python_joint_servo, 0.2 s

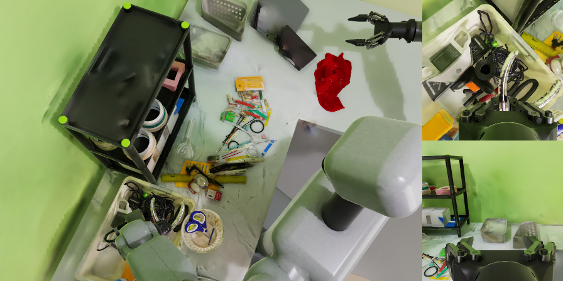R joints 50 -43 -56 91 59 -25 -79, 290 -573 298, 84 46 -27, 48 -88 -2, 89. L joints 73 67 -14 -121 -129 28 22, 353 300 126, 16 -19 -97, -35 -93 12, 16. Camera 150 279 1273, 22 -25 -94, -75 -66 0
right.servo_j([0.870, -0.752, -0.972, 1.589, 1.028, -0.434, -1.372])
right.gripper.move(0.089)
left.servo_j([1.273, 1.176, -0.243, -2.112, -2.245, 0.487, 0.378])
left.gripper.move(0.016)

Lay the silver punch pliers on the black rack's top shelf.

left.servo_j([1.159, 1.254, -0.226, -2.081, -2.210, 0.530, 0.484])
left.gripper.move(0.000)
